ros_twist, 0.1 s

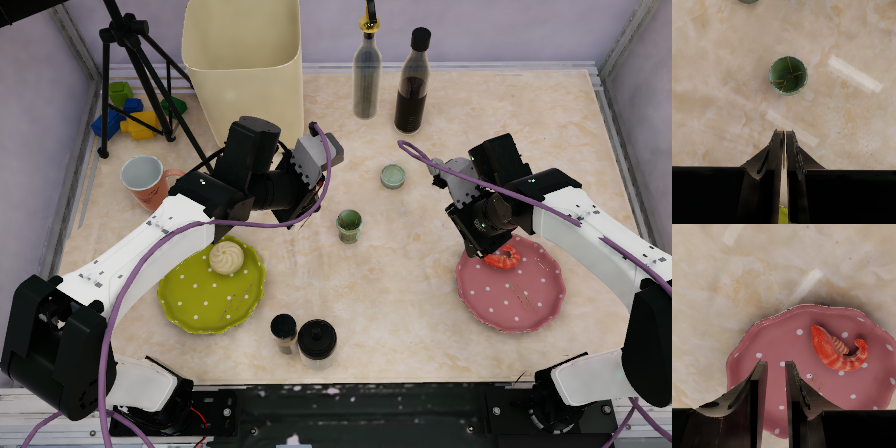R 260 -197 96, 28 23 -93, 62 -79 -1, 12. L 302 71 175, 41 -67 -62, -85 -52 0, 1. Camera -159 30 953, 48 1 -88, -1 -100 -1

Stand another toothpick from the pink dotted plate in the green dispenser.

right_twist: {linear: {x: -0.022, y: -0.121, z: -0.057}, angular: {x: -0.21, y: 0.39, z: -0.35}}
right_gripper: {position: 0.010}
left_twist: {linear: {x: 0.053, y: -0.108, z: -0.048}, angular: {x: -0.61, y: -0.27, z: -0.52}}
left_gripper: {position: 0.000}
